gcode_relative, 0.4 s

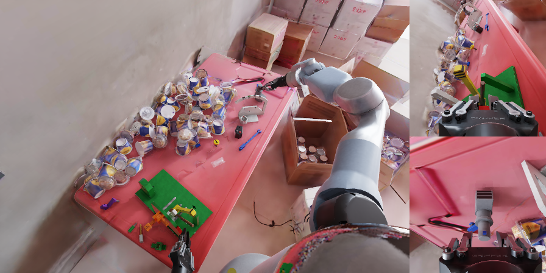R 428 -884 95, 69 -19 -70, 27 96 -1, 43. L 314 -72 125, 47 -77 -42, -59 8 -80, 18. Camera 149 61 906, 34 -50 -80, -82 -57 0

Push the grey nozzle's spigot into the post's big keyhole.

T1 G91 G1 X4.7 Y-0.8 Z-5.6 A0.0 B-0.2 C0.0 S43.3
T2 G91 G1 X0.0 Y0.0 Z0.0 A0.0 B0.0 C0.0 S19.2
